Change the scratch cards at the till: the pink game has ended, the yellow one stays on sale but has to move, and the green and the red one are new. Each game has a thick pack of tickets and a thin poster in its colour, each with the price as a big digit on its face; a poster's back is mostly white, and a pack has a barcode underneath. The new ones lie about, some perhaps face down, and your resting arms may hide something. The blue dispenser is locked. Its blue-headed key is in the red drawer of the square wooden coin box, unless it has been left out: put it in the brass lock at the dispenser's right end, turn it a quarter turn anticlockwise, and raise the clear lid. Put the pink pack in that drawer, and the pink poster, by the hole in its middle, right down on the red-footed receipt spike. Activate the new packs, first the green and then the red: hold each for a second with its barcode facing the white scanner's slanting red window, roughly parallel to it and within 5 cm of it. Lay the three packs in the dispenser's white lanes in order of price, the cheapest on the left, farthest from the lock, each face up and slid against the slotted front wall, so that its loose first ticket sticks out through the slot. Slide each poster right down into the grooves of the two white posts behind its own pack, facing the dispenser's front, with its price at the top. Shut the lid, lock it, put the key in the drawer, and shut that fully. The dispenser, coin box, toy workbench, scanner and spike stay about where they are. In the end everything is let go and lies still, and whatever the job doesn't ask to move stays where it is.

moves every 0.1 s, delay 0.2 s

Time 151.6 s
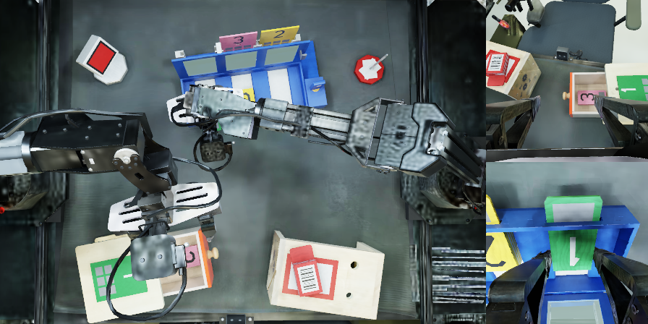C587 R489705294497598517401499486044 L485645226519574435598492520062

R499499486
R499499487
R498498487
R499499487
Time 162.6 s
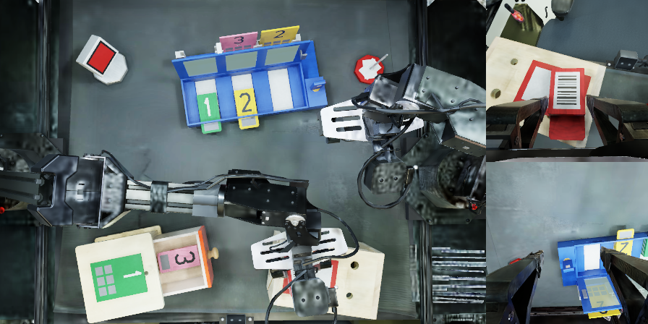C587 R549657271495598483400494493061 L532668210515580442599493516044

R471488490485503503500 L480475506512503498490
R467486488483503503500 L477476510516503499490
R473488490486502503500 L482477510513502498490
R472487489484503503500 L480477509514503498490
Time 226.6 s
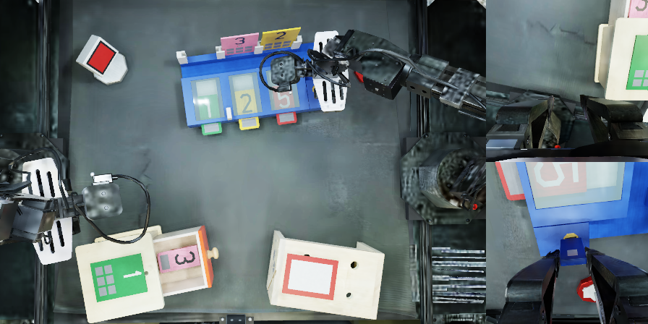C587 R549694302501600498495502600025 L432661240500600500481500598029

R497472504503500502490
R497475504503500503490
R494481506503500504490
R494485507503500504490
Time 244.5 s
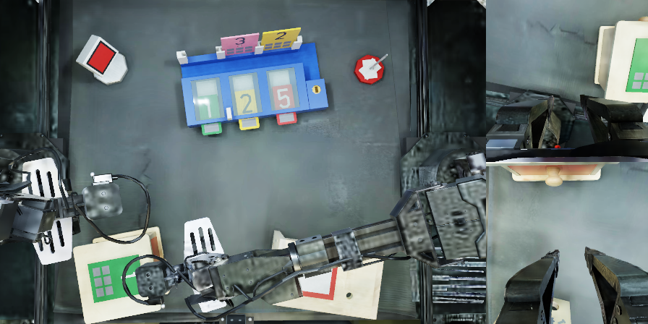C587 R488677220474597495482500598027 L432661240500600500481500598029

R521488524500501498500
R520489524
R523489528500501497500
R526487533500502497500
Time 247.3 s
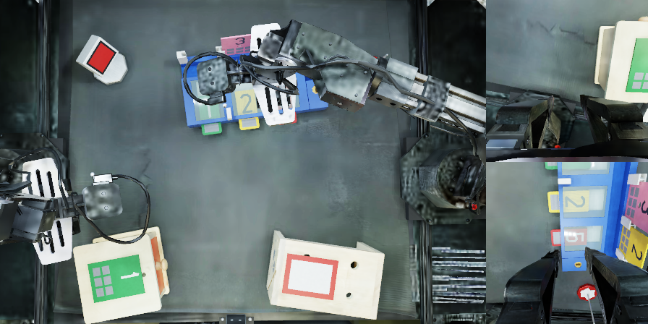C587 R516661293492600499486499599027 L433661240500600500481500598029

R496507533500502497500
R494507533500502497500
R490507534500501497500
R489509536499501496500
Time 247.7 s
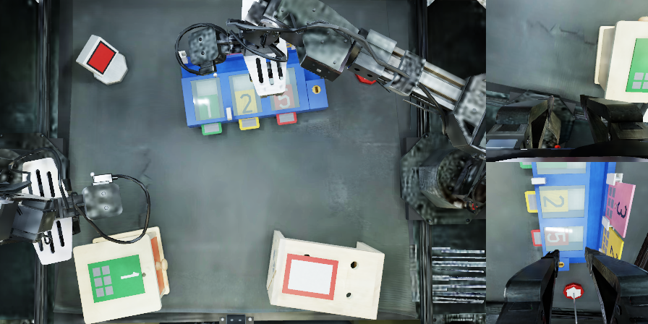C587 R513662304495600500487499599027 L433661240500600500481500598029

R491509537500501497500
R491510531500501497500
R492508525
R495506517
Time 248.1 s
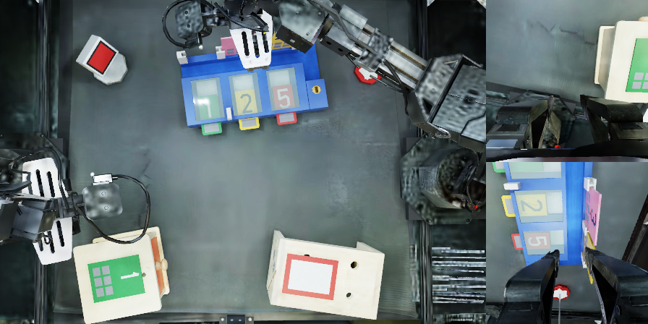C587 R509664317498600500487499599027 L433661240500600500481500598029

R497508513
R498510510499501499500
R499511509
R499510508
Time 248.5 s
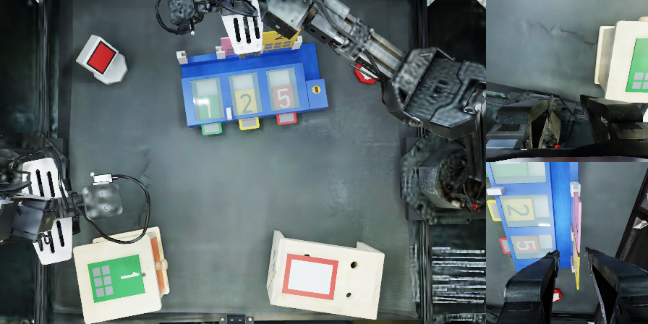C587 R507667320499600500487500599027 L433661240500600500481500598029

R499508507
R500507505
R501508504
R501508504
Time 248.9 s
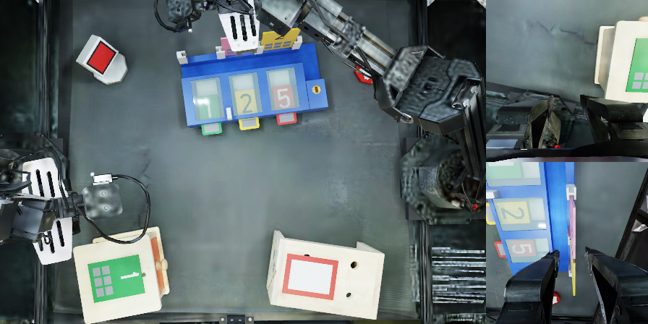C587 R506669322499600500487500599027 L433661240500600500481500598029

R502510503
R503508503
R503506502
R503505501
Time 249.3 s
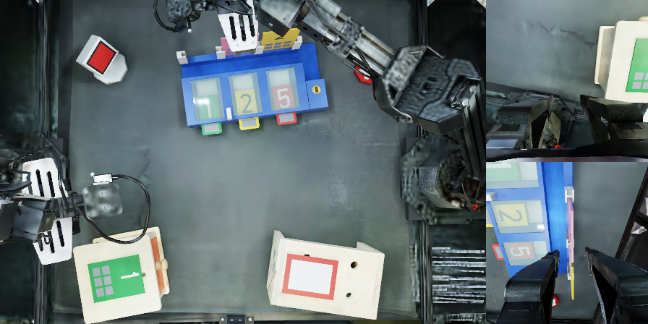C587 R506670322499600500487500599027 L433661240500600500481500598029

R503504502
R503505502
R503504502
R503503502
R502503500
R500502499
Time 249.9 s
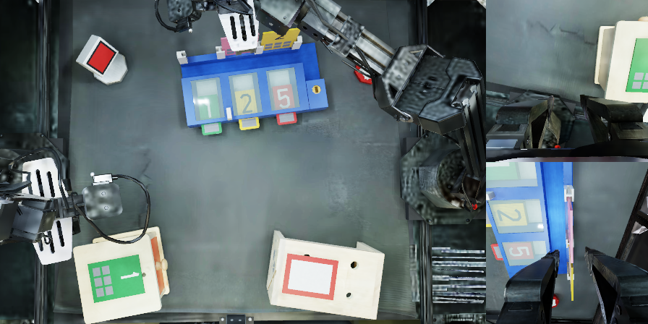C587 R506671323500600500488500599027 L433661240500600500481500598029

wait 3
R499501500
R499503501
R499507500500500499500
R499511500
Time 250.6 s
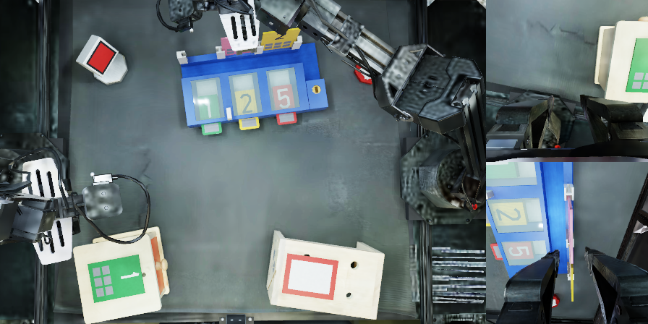C587 R506672323500600499488501599027 L433661240500600500481500598029

R500516501
R500516500
R500514500
R500510500
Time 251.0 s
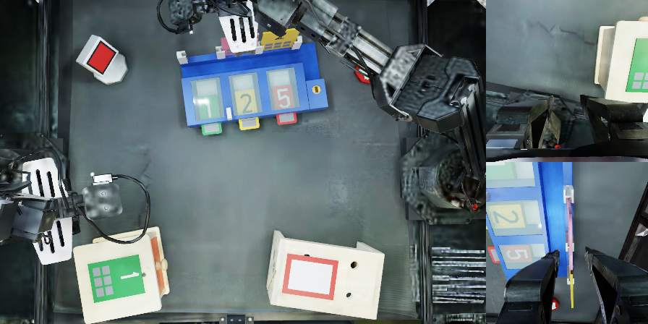C587 R506676323501600499488501599027 L433661240500600500481500598029

R500508499
R500507499
R500507500
R500505500
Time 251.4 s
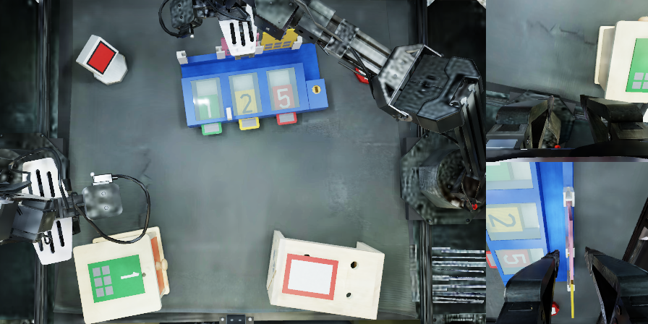C587 R506680323501600499488501599027 L433661240500600500481500598029

R500504500
R501505499
R501503499
hold
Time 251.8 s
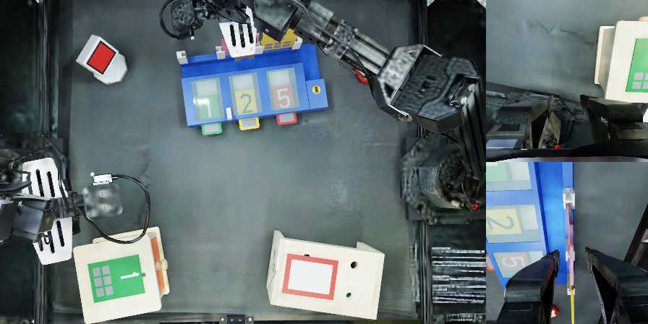C587 R506681323501600499488501599027 L433661240500600500481500598029

hold
R500497500
R500497500501500500473
R500498500501500500473
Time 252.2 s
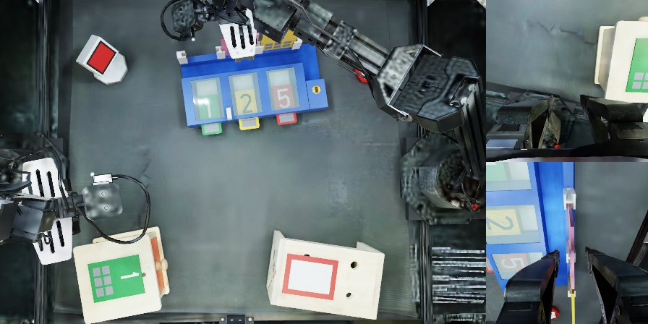C587 R506682323501600499488501599027 L433661240500600500481500598029

R500498499501500500486
R499498500
hold
R500498500
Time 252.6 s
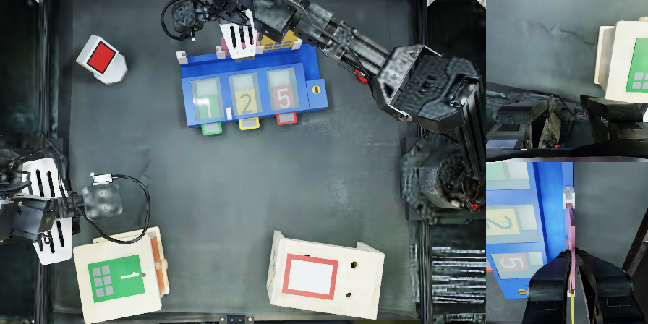C587 R507682323501600500488500599003 L433661240500600500481500598029

R500498500
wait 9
R500498500500500500508
R500498500
R499495501
R499493501
R499492501
R498493501
R498492501
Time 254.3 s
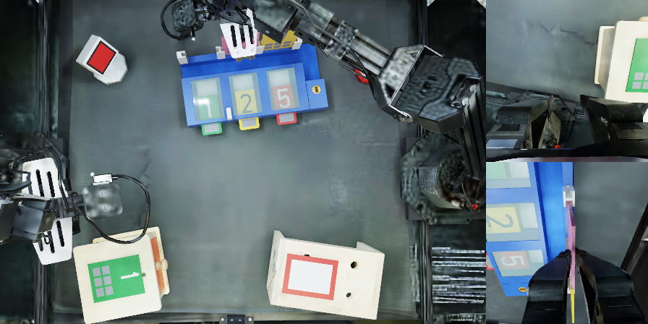C587 R507681323502600500488500599003 L433661240500600500481500598029

R498492501
R498494501
R498495501
R498495501
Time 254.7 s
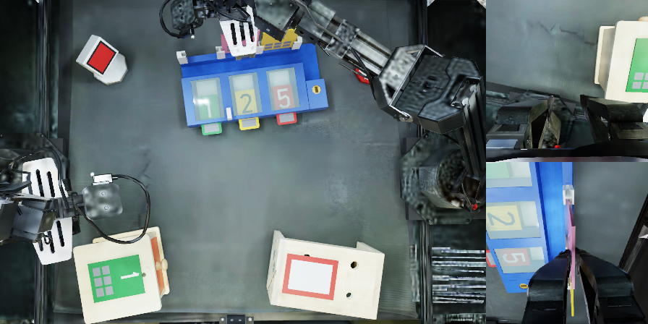C587 R507678323501600500488500599003 L433661240500600500481500598029

R498494501
R499496501
R499497501
R498497501
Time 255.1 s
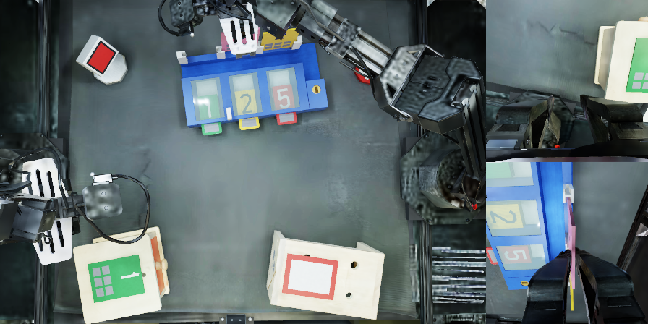C587 R507675323501600500488500599003 L433661240500600500481500598029

R498495501
R498498501
R498499501
R498498501
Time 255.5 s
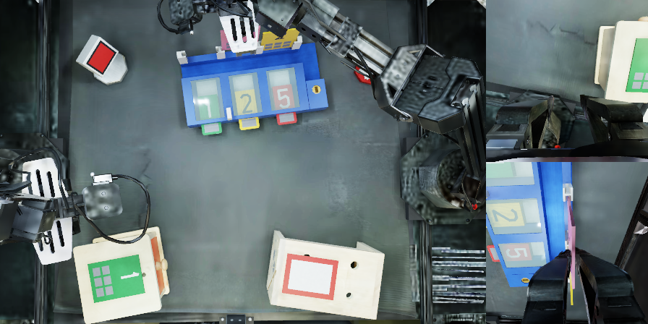C587 R507673323501600500488500599003 L433661240500600500481500598029

R499498501
R499501501
R499502501
R498501501
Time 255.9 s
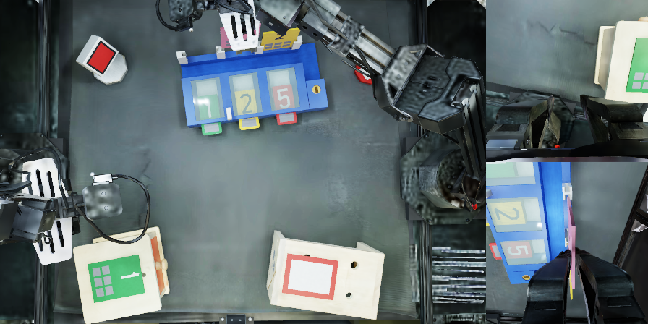C587 R507670323500600501488499599003 L433661240500600500481500598029

R498501501
R498502501
R498504501
R498506501
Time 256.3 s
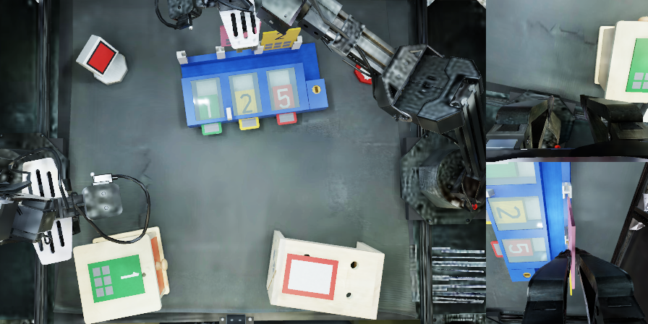C587 R507668323500600501488499599003 L433661240500600500481500598029

R498508501
R498508501
R498508501
R498508501
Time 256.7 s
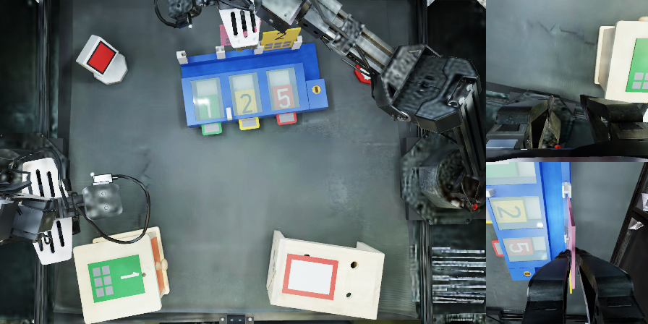C587 R507668323500600501488499599003 L433661240500600500481500598029

R499506500
R499504500
R500502500
hold
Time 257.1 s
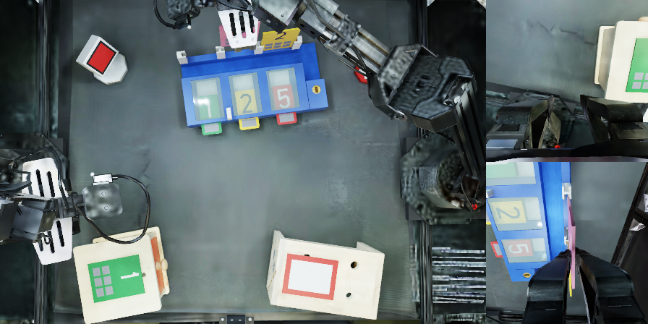C587 R506669323501600500488500599003 L433661240500600500481500598029

hold
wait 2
R500500500499520500490
R500500500499539500497
R500500500500549500497
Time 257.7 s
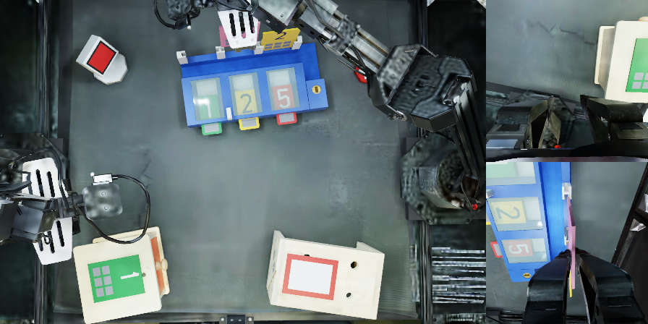C587 R506670323501600500495500600003 L433661240500600500481500598029

R501499501500551501497
R501499502500551501498
R502499503500552500498
R503497504501552500498
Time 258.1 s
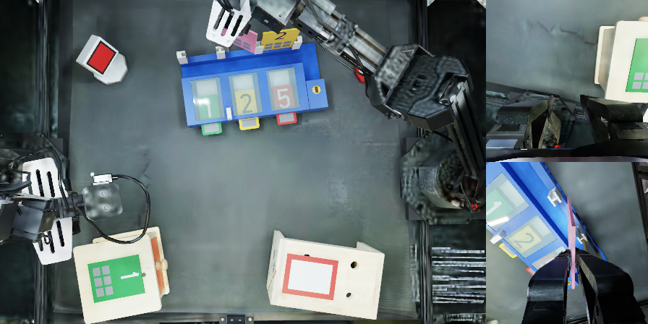C587 R505670322501600499563500578003 L433661240500600500481500598029

R503497503501552500498
R505493497502532500498
R508489492502512499498
R512479481504500499498
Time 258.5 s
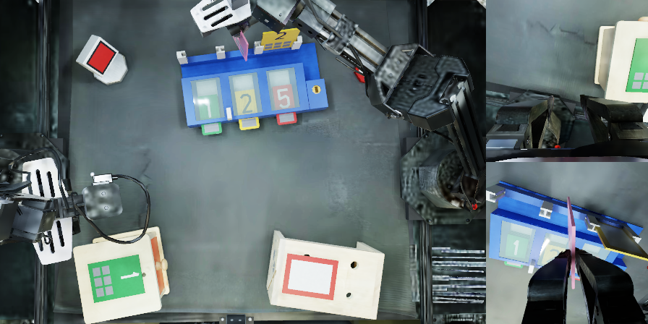C587 R506672322502600499593499538003 L433661240500600500481500598029

R513472472506496498498
R511473470506495498498
R512475468506494498498
R516475469507495497498
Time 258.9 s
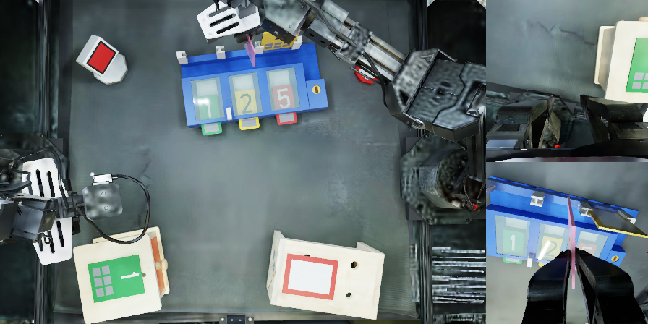C587 R510666315505600503591494540003 L433661240500600500481500598029

R518473468508495497498
R512480477505496498498
R513481477505496498498
R517481475506495496498
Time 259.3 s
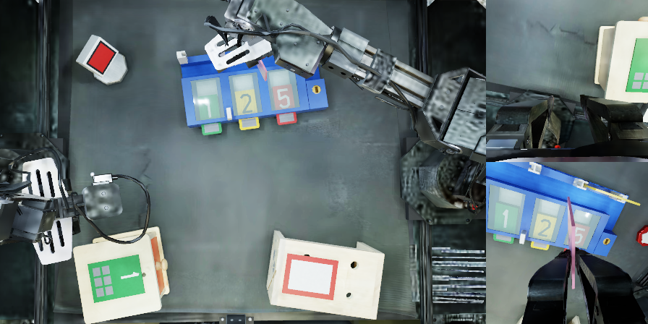C587 R514658304508599511588488547003 L433661240500600500481500598029

R521477470508494496498
R514483477506496497498
R515484477506495497498
R520483477507495495498
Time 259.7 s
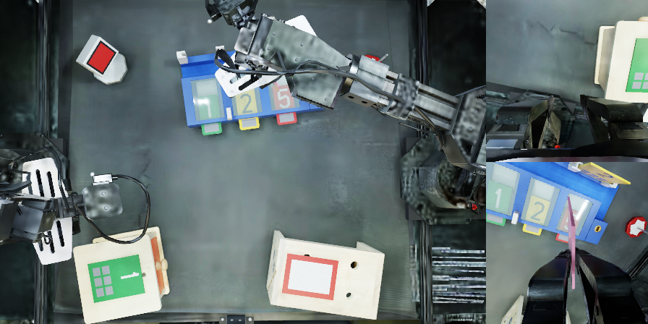C587 R519653296510598517584482551003 L433661240500600500481500598029

R524479472509493495498
R526480468510491494498
R527481469511490493498
R527484474510492493498
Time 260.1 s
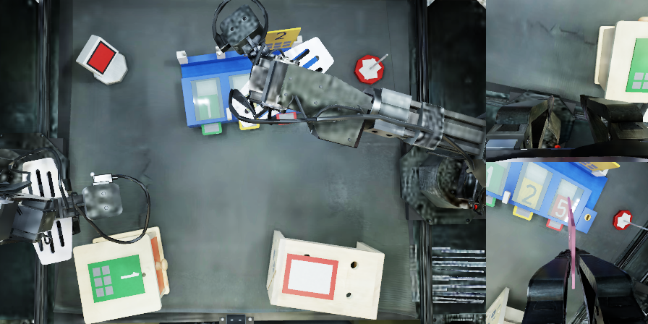C587 R525647287513595527578473557003 L433661240500600500481500598029

R529486477511491492498
R533487479512490492498
R526491485510492494498
R528494488511490493498
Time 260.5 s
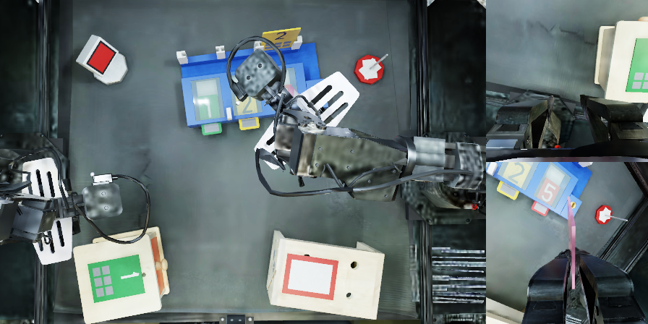C587 R536641277517590541567459562003 L433661240500600500481500598029

R532497491513488491498
R538500495515486489498
R538504499516485489498
R538510508516486489498
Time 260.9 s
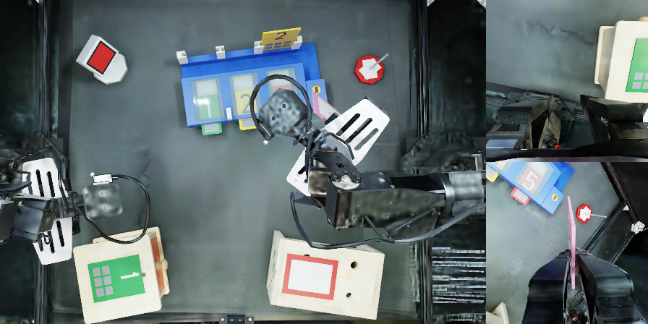C587 R545640274517583554555447564003 L433661240500600500481500598029

R537514515516486490498
R524511513511490493498
R521514516510491493498
R523518521511491492498
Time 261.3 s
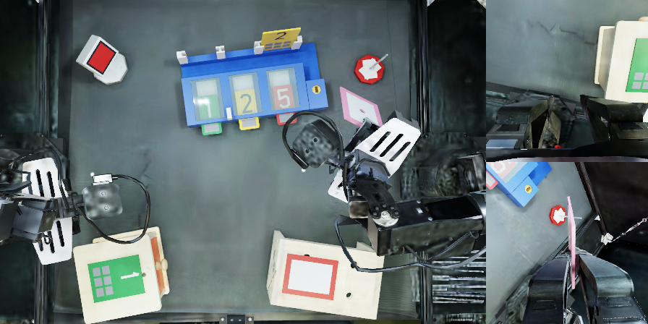C587 R558644277515571569537431562003 L433661240500600500481500598029

R523518521511491492498
R522520523511491493498
R522521526511491493498
R522523528511490492498
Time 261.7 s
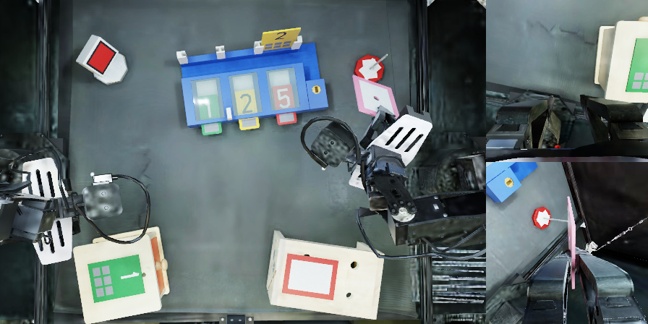C587 R565649283512563577527424559003 L433661240500600500481500598029

R522524530510492492498
R521525532510493493498
R521525533510493493498
R514517522507495494498
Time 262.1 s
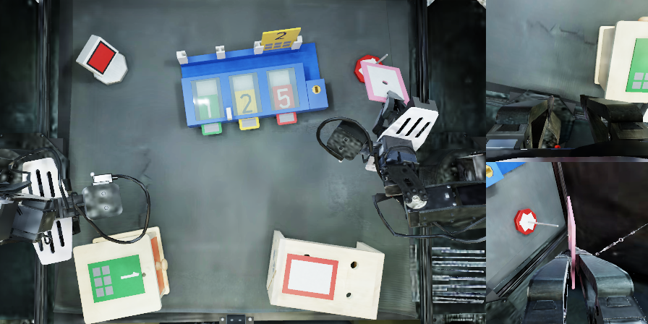C587 R573658294506554584515416552003 L433661240500600500481500598029

R513517522507495495498
R513520524507495495498
R516522527507496495498
R513518521506497495498
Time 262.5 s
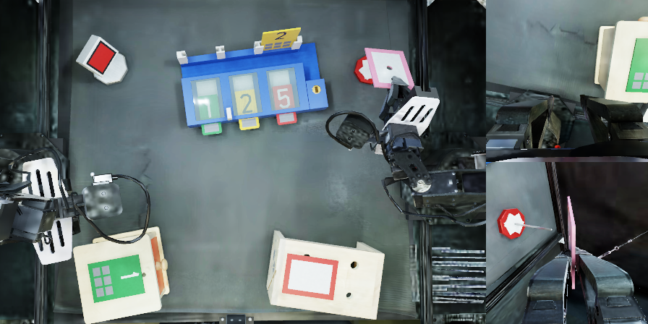C587 R576663300502548587509413548003 L433661240500600500481500598029

R510517516505497495498
R507517512504497496498
R507516511503498496498
R507515509502499496498
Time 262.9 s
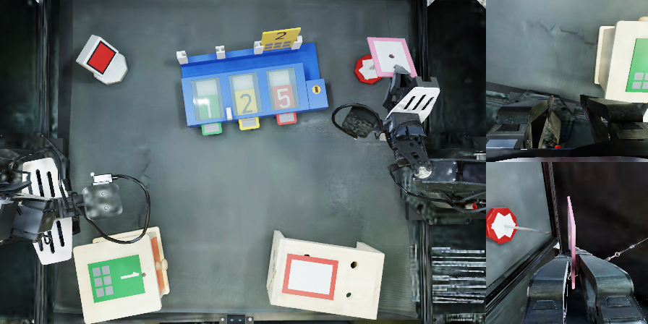C587 R580669306499544590505410544003 L433661240500600500481500598029

R506513508502500496498
R506512506502500496498
R505509505502500497498
R505509504502500497498
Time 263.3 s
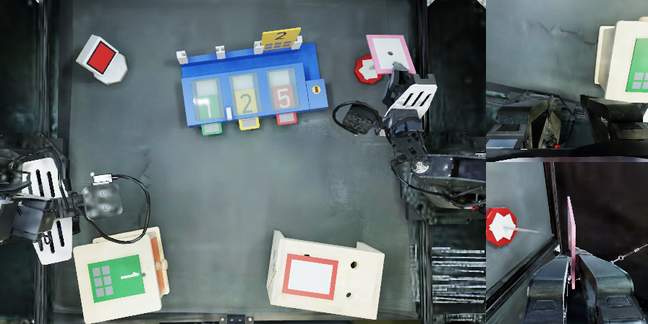C587 R580671308498543590504410543003 L433661240500600500481500598029

R505510503501500497498
R505511502501500496498
R504511502501500497498
R504508502501501497498
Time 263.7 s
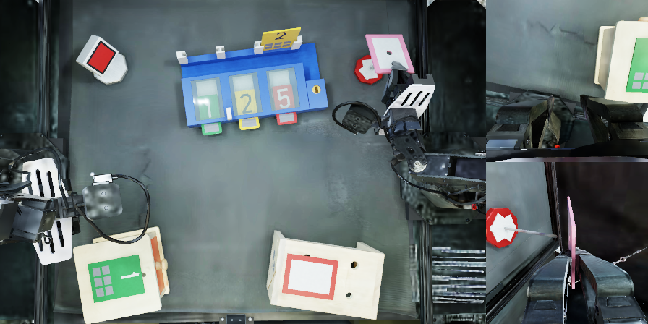C587 R580673309498543590503410543003 L433661240500600500481500598029

R505506502501501497498
R505505502501501497498
R505504502501501497498
R505504502501501497498
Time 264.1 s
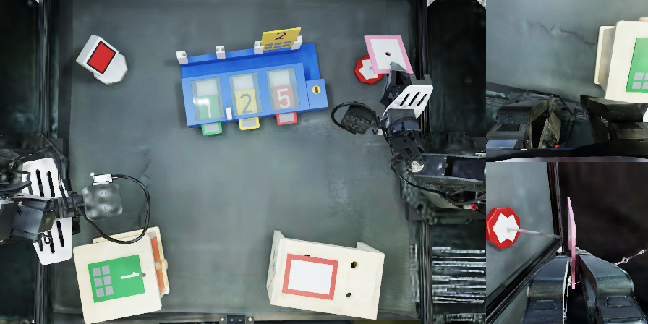C587 R580674309498543590503410543003 L433661240500600500481500598029

R505504502501501497498
R504503501
R503502501
hold
hold
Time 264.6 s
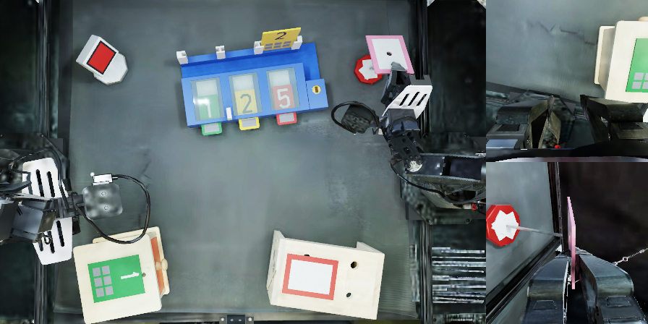C587 R581675309500542591502409542003 L433661240500600500481500598029

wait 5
R500501500
R500502501
R500504501
R501505501
R500506501500499499498
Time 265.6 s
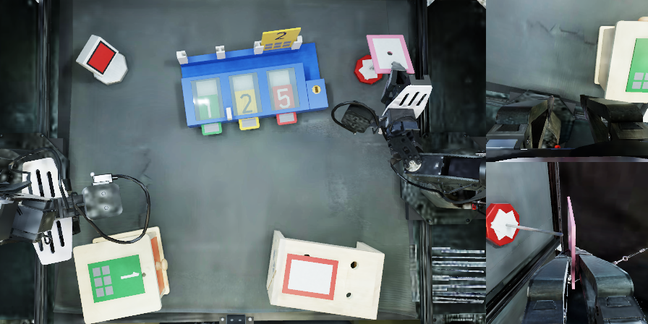C587 R582676309500542591502409542003 L433661240500600500481500598029

R500505501
R499505501
R500506500
R500506500
